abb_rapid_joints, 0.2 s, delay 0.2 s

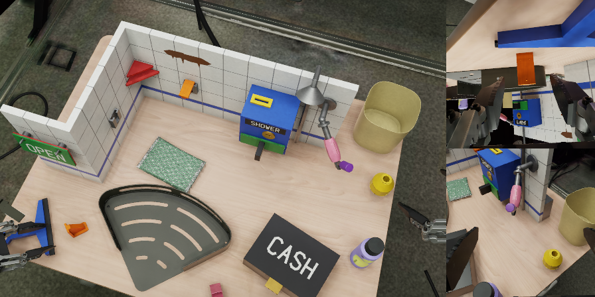R joints -67 30 27 116 43 -29 -36, 454 -143 252, 50 71 -50, 82 -57 0, 100. L joints -52 25 132 -71 126 41 -54, 203 500 45, 62 -61 -50, 70 71 1, 45. Camera 83 78 994, 41 14 -90, 32 -95 0
T_ROB_R: MoveAbsJ [-67.1,29.8,26.6,116.3,42.9,-28.7,-36.0], vmax, fine, tool0;
T_ROB_R: g_MoveTo 100.4;
T_ROB_L: MoveAbsJ [-52.0,25.2,131.8,-70.9,125.5,40.8,-54.4], vmax, fine, tool0;
T_ROB_L: g_MoveTo 45.1;

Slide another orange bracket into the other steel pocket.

T_ROB_L: MoveAbsJ [-62.4,26.4,135.9,-69.9,130.4,36.8,-57.6], vmax, fine, tool0;
T_ROB_L: g_MoveTo 44.0;
